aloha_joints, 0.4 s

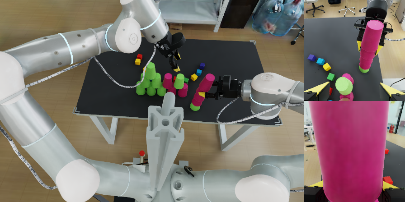R joints 38 -4 -22 139 43 69 -100, 450 -177 186, 24 90 -36, 97 -26 0, 54. L joints -24 -33 0 100 15 35 58, 500 -34 317, -4 -56 -83, -100 4 2, 71. Camera -90 49 962, 50 3 -86, 6 -100 0
[-0.410, -0.581, 0.002, 1.746, 0.264, 0.603, 1.020, 0.84, 0.665, -0.065, -0.380, 2.430, 0.747, 1.204, -1.751, 0.64]

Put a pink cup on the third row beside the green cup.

[-0.469, -0.686, -0.032, 1.685, 0.269, 0.599, 0.973, 0.85, 0.666, -0.065, -0.380, 2.430, 0.747, 1.205, -1.751, 0.55]
